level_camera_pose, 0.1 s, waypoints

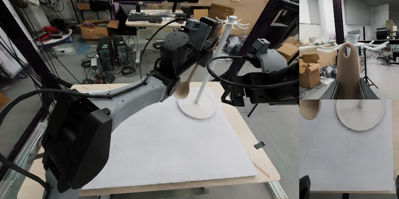R 257 246 230, -4 89 46, 100 1 7, 98. L 210 176 429, 75 -28 60, 64 5 -77, 21. Camera 554, 2 75 66, 100 -3 0
R564561308496589546600501507098 L552544357575472560564505423021

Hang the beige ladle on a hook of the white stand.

L555545358572462559564503424000
